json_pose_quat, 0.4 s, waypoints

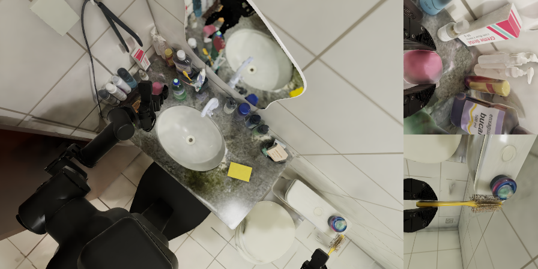R 295 -707 15, 38 -57 -73, 5 -78 63, 11. L 422 404 60, 60 43 -67, 59 -81 1, 59. Camera 317 25 1070, 7 7 -100, 65 -76 -1
{"right": {"position": [0.295, -0.707, 0.015], "rotation": [0.323, 0.926, 0.087, 0.177], "gripper": 0.011}, "left": {"position": [0.422, 0.404, 0.060], "rotation": [0.123, -0.869, -0.283, -0.387], "gripper": 0.059}}

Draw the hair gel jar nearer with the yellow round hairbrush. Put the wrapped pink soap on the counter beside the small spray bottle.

{"right": {"position": [0.297, -0.736, 0.004], "rotation": [0.326, 0.925, 0.088, 0.174], "gripper": 0.000}, "left": {"position": [0.451, 0.422, 0.050], "rotation": [0.117, -0.874, -0.263, -0.391], "gripper": 0.018}}
